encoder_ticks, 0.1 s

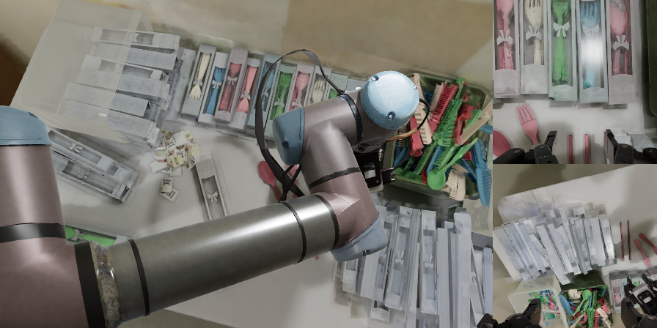R joints 44 -126 111 -93 -71 -40, 371 -373 401, 44 1 -90, 4 100 3, 87. L joints 43 -52 73 -111 -90 124, 591 -140 96, 0 0 -100, 17 -99 0, 55. Camera 310 -59 856, 24 11 -96, 42 -91 0
2548,617,3315,985,1241,1592,87,2534,1457,2879,780,1027,3455,55

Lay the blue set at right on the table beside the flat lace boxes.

2548,617,3315,985,1241,1592,87,2530,1511,2819,785,1028,3420,55
